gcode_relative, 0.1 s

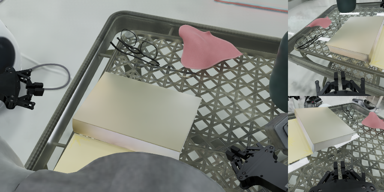R 401 -296 66, 57 73 -37, 82 -56 15, 7. L 465 119 69, 46 -81 -36, -89 -44 -14, 7. Camera -69 -242 714, 65 16 -74, 24 -97 0

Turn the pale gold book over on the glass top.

T1 G91 G1 X1.9 Y4.4 Z-5.6 A-0.7 B0.5 C3.9 S0.0
T2 G91 G1 X-4.2 Y-6.9 Z-4.9 A1.3 B0.0 C-4.9 S0.0
